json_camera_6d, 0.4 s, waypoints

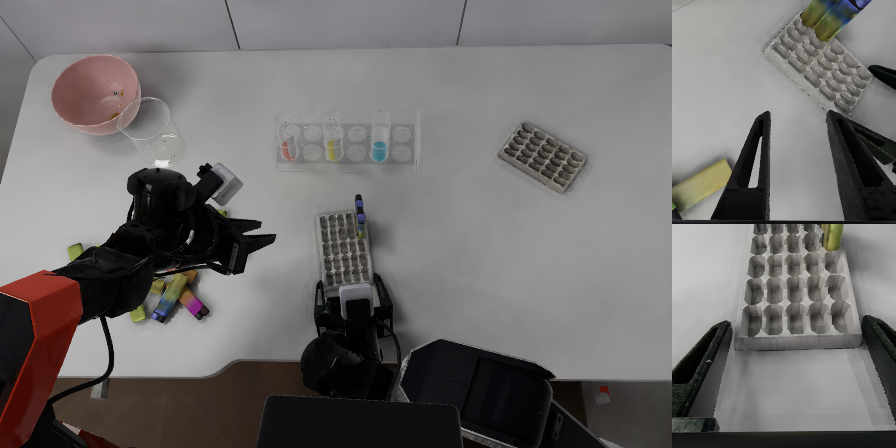R 20 92 890, -10 -71 70, 99 -12 2, 77. L -106 13 835, 73 -13 67, 64 49 -60, 31. Camera 868, -4 -40 -92
{"right": {"position": [0.020, 0.092, 0.890], "rotation": [-0.071, -0.699, -0.712, 0.993, -0.118, 0.016], "gripper": 0.077}, "left": {"position": [-0.106, 0.013, 0.835], "rotation": [0.247, -0.864, -0.439, 0.635, 0.486, -0.600], "gripper": 0.031}}

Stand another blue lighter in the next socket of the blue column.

{"right": {"position": [0.021, 0.093, 0.892], "rotation": [-0.086, -0.705, -0.704, 0.992, -0.128, 0.006], "gripper": 0.066}, "left": {"position": [-0.187, 0.025, 0.829], "rotation": [0.085, -0.990, -0.111, 0.878, 0.127, -0.462], "gripper": 0.031}}
